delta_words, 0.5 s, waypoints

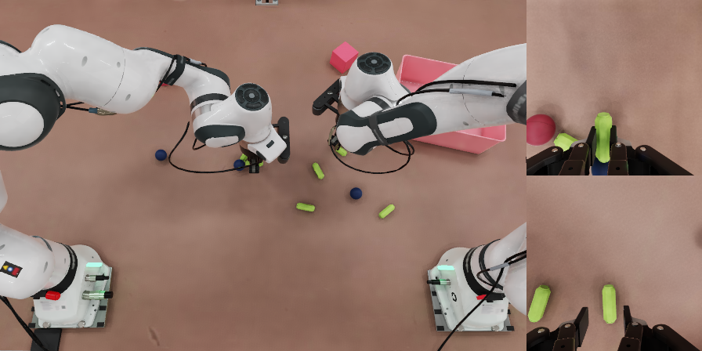R 226 972 483, 0 100 -1, 69 1 73, 42. L -31 995 426, 0 100 0, 1 0 -100, 17. Camera 1032, 0 93 36, 100 0 0

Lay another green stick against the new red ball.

R right 5 up 1 near 2 tipaway 1 ccw 1 open 1 L right 1 down 15 near 1 tipaway 0 close 17
